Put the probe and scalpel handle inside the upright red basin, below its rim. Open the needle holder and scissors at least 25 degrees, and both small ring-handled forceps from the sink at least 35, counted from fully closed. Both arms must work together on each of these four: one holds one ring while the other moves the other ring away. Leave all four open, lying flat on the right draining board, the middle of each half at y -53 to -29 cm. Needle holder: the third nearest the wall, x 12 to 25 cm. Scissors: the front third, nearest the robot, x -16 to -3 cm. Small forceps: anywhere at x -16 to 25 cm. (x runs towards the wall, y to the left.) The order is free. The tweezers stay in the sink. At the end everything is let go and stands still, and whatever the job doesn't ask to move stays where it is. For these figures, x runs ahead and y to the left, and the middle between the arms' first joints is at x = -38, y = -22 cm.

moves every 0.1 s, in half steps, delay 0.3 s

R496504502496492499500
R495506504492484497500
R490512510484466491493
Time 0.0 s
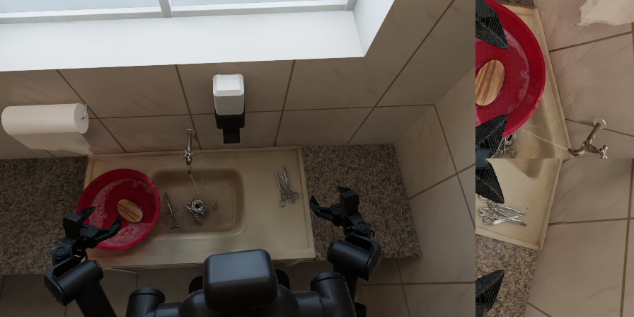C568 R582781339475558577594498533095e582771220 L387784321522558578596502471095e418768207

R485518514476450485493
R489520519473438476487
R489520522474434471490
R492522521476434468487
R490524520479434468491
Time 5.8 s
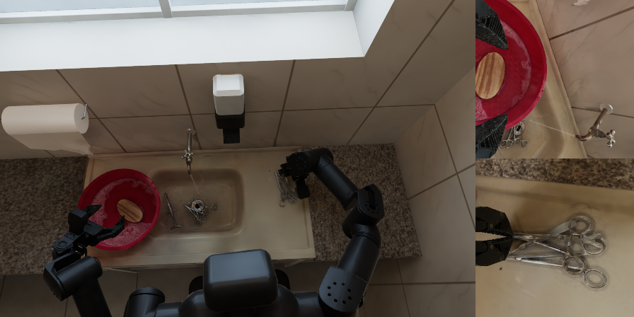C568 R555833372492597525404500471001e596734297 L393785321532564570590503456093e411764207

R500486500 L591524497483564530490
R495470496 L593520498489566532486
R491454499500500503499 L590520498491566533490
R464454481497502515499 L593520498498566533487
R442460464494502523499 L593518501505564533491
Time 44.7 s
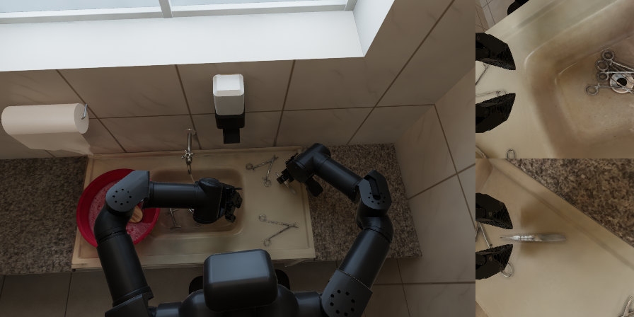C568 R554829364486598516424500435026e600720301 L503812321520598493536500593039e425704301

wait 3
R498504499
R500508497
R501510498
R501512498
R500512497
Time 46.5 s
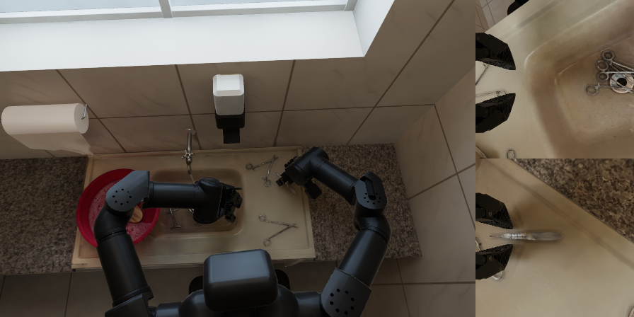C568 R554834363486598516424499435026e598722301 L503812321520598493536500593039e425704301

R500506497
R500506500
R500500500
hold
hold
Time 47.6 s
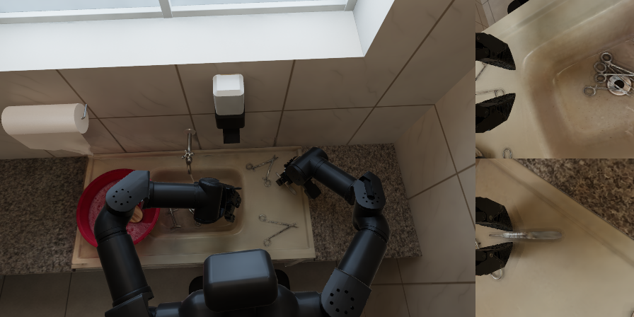C568 R553835363485598516424499435014e598723301 L502812321518598493532500595039e426705301

R506502499500500497492 L507494500487432508500
R506496499 L508494499485428504500
R506490499 L510494497483426503500
R500474497499502502492 L505496496482426502500e498518496
R494458498 L504496498481424499500e480488498
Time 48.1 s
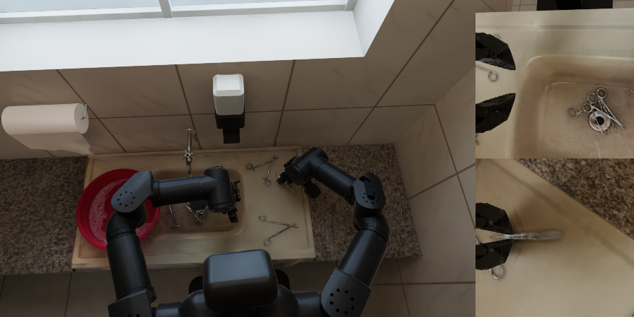C568 R553835364485598516424499435008e598723301 L500811321513599494480509598039e429715301

R468452489495510511492 L486498512480420498500
R442454478488516516492 L478500516477422494500
R421462463485522524492 L483504513477432484500
R406468452482526529492 L493504503479438475500
R404472445482526532492 L496502505481440464495
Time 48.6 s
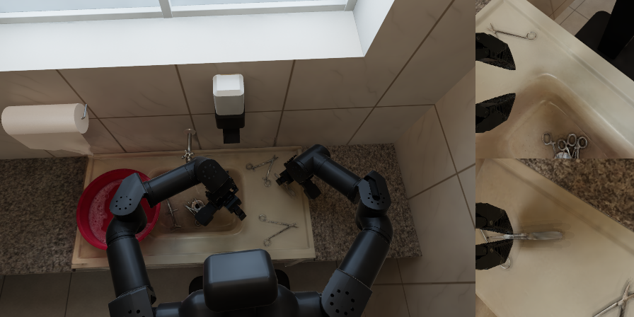C568 R550828360482598512421493439008e600721301 L502809320522597487427525563039e425722298

R404472448484528533492 L501498506484444457495
R411474446485528531492 L497500508491446451493
R415476446488526531492 L497500508494446447495e421554391
R428480453491520526492 L499504504499450450494e436552390
R443484459492516521492e519534467 L503508502502452452500
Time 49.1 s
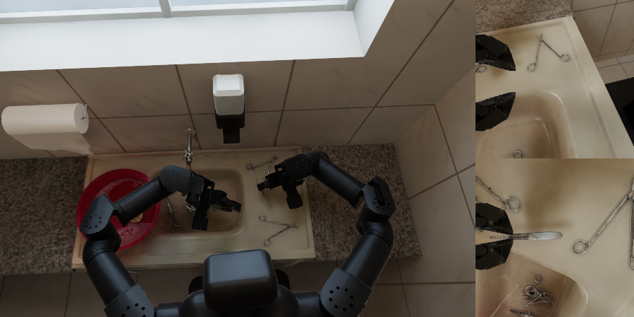C568 R525820348459591505415464462008e602725297 L502808323556582493419557512035e405730283

R461488475495512514492e513526475 L521516498501470468500
R476492482497508510492 L528530498499486484500
R489494492498502506492 L533518506500494493500
R496496499 L522518504
R498494503 L512510501
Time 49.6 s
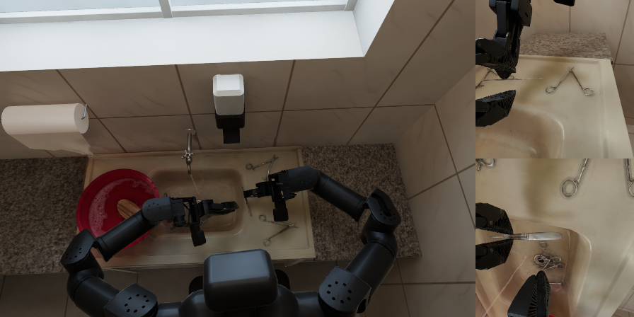C568 R511816339444583507418447478008e607731291 L504809326581556520445583488029e393740263

R496494502 L504506501
R498494503
R498494503
R496494502
R499496502
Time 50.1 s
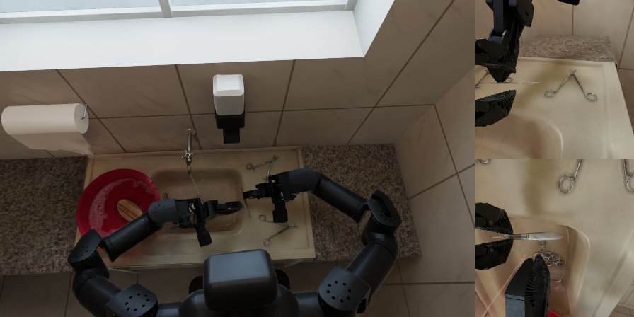C568 R510816338443582506419446479008e608732290 L508812327581554521447584487029e395743263

hold
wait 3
L504502501
L508504503
L515510503
L518514506
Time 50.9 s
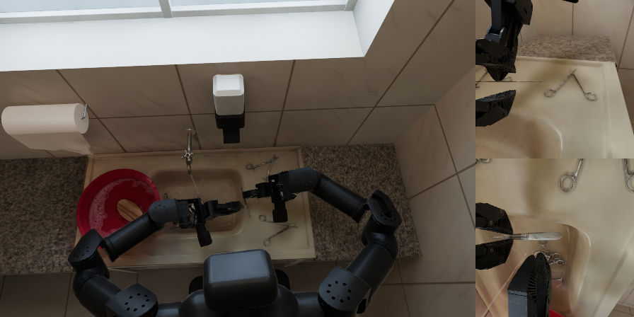C568 R510815338443582507419445479008e608732290 L508812327581554521447584486029e396743264

L522516504
L524516505
L518512503
L512508501
L504506501500500500471
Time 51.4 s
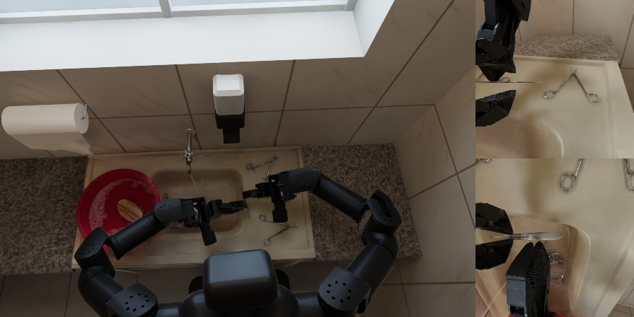C568 R510815338443582507419445479008e608732290 L512815328581554521447584487029e399745265

L503502500500500500471
L501500498500500500479
hold
hold
hold
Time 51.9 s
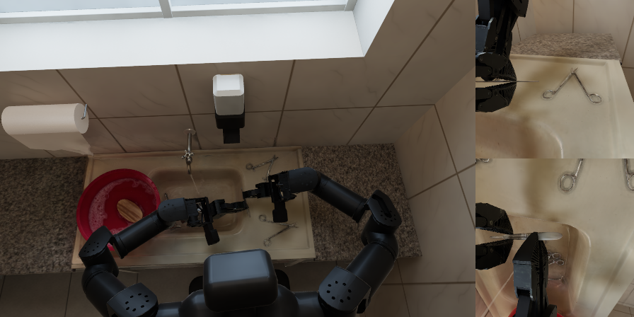C568 R510815338443582507419445479008e608732290 L514816329581555521447584486003e401747267

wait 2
R498500499500500500518
R498500499500500500518
R500500500500500500515
R502500501500502500507
R504494501 L492496501
R508488499 L487490498
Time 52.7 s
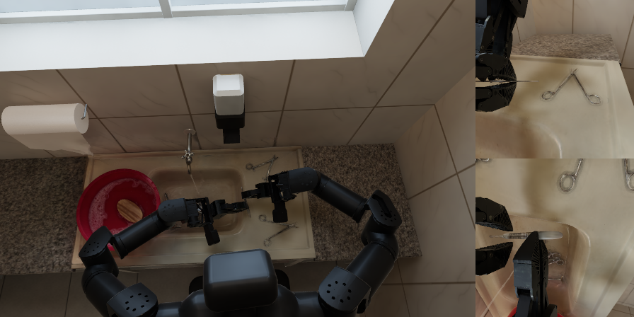C568 R510815338443582506419445479021e608732290 L515816328581554521447584487002e401747266

R516474499 L471474496
R523464499 L457460494
R520466502 L431460497499500512498
R516478502 L412466496498500520498
R507488500 L394470497496500526498
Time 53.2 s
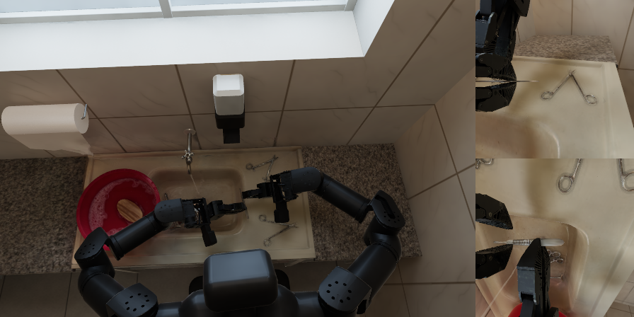C568 R511812338443582506419445479025e609730289 L511813327581554521448584486002e397744265

R504496501 L382478496493500530498
L377478500494500533498
L375480499495498534498e468458469
L377478500495498534498e474464471
L377480496494500533498
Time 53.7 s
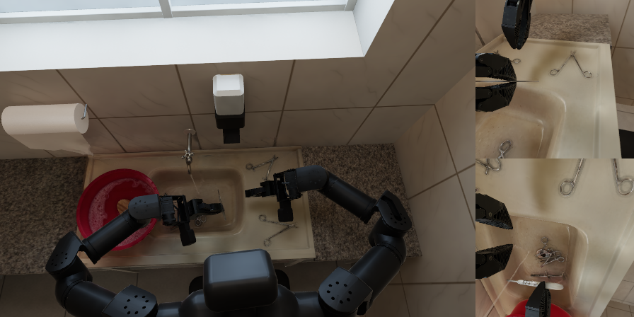C568 R514808338443582507419445479025e612728288 L486807323568571516431570482002e386732259

L379482497493500530498
L376482502495498531498
L372486499496498529498
L376486497496498526498
L375490496494498525498
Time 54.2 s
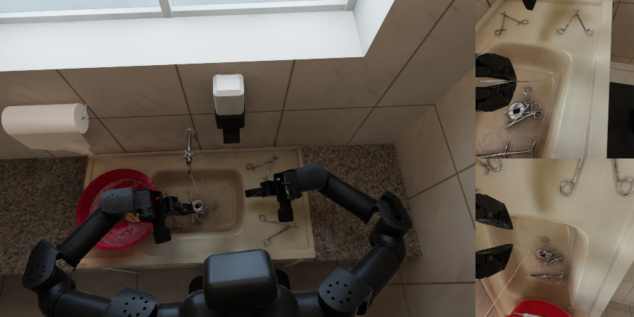C568 R514808338443582507419445479025e612728288 L456804321545589510414546478002e380722253

L376490497495498524498
L375494496498498520498
L374496493496498519498e494494484
L373498492497496518498e497498488
L375502492497496515498
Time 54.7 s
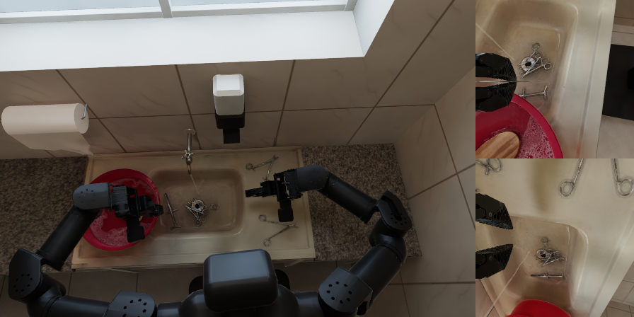C568 R514808338443582507419445479025e612728288 L425802318523597505406524477002e378716249

L375504489495498514498
L375502492497498515498
L387506495499498512498
L401512498500498510498
L422526498499498509498
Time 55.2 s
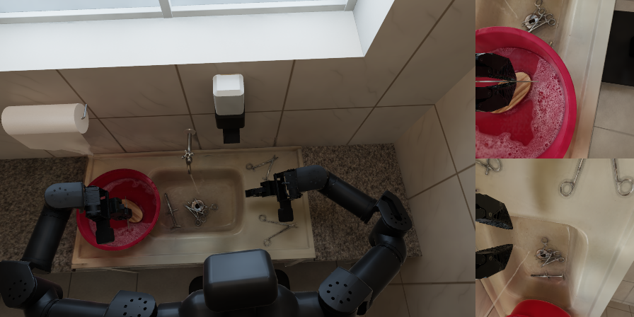C568 R514808338443582507419445479025e612728288 L393803314509600501403509476002e377715247

L444536499498498506498
L470554501
L484566498
L497568500
L500566497
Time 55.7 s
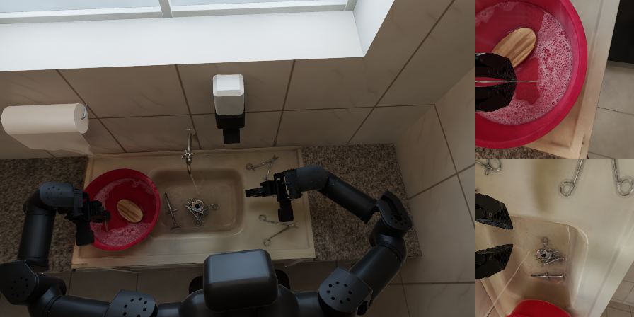C568 R514808338443582507419445479025e612728288 L373808313501600500403501476002e378716249

L502550497
L501534496
L498514499
L500506500
hold
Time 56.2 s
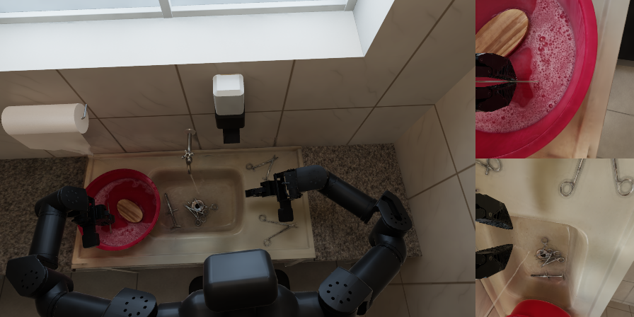C568 R514808338443582507419445479025e612728288 L371823313501600500403501476002e380721252

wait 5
L500506500
L500514500
L498528499
L500538497
L502532497
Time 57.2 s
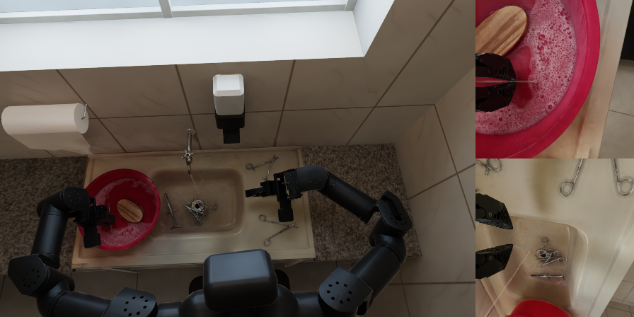C568 R514808338443582507419445479025e612728288 L371825313501600500403501475002e380722252

L501522498
L500510500
L500504500
hold
hold
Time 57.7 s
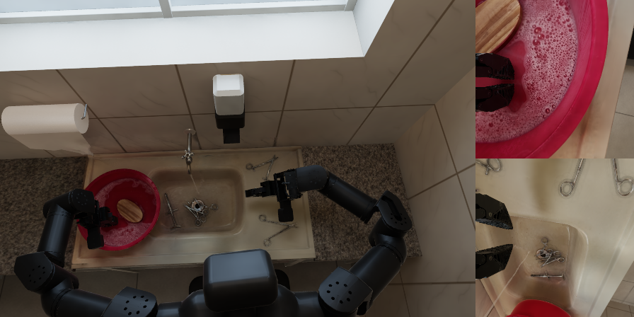C568 R514808338443582507419445479025e612728288 L371832313501600500403500475002e381724254

L500500500502500501514
L500500500502500501513
L498498499500500500511
L497498500500500500505
L499484502
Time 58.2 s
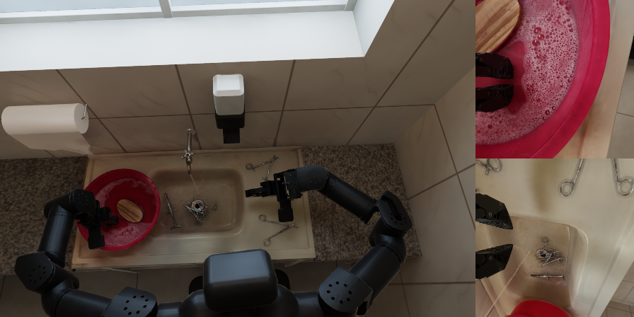C568 R514808338443582507419445479025e612728288 L371833313500600500403500475007e381725254

L502472501
L498438503
L498412503
L504398508502502501500
L514398508502504501500
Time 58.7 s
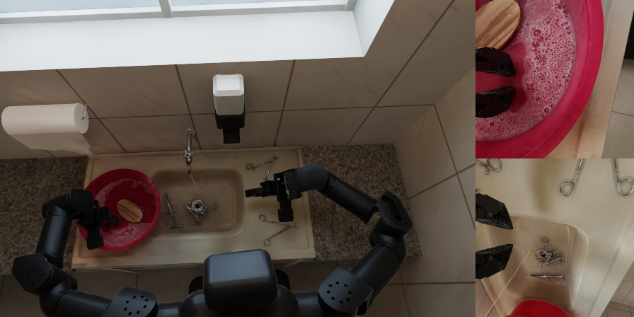C568 R514808338443582507419445479025e612728288 L371829312501600499403500475014e380723253

L539420511504512501500
L556440511504518501500
L587470509504524501507
L606488507504528501507
L618500504503532500510
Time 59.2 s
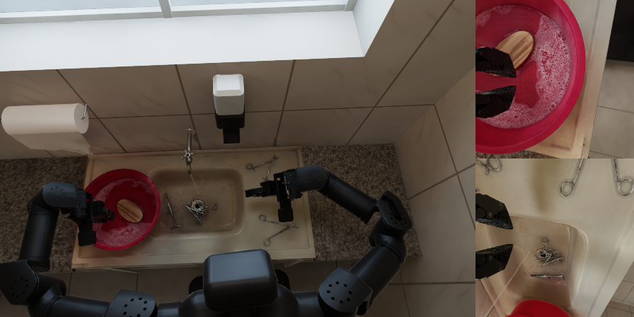C568 R514808338443582507419445479025e612728288 L377807313500600500402500480014e378716249

L620504505503534500507
L624504506503534500509
L624504506503532500506
L621508506504532498508
L619510506504532498505
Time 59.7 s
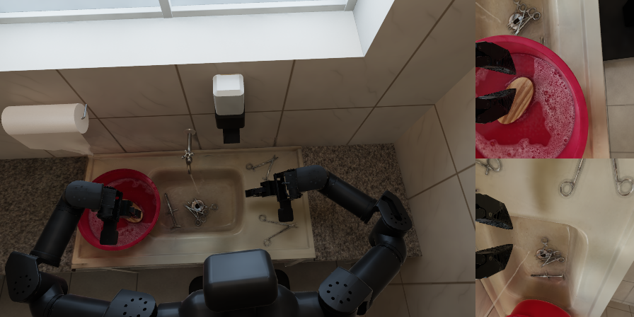C568 R514808338443582507419445479025e612728288 L403804316500600504400500506025e379717251

L609524507503530500506
L604536506502528497500
L591554504502524497500
L584568499502522497500
L574586497502520497500
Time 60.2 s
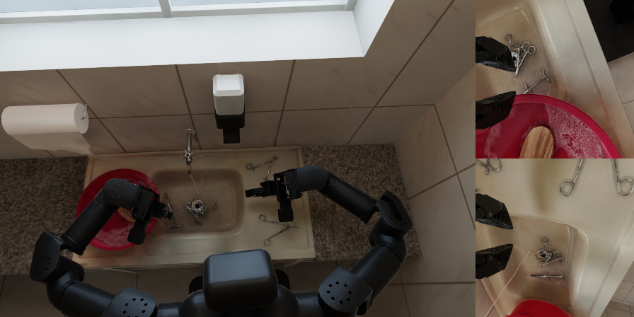C568 R514808338443582507419445479025e612728288 L431808318502600507405499532034e385725261

L565598495502518497500
L559602493502516497500
L559604493502516497500
L545596493501512496500
L535588489500508497500e527526507
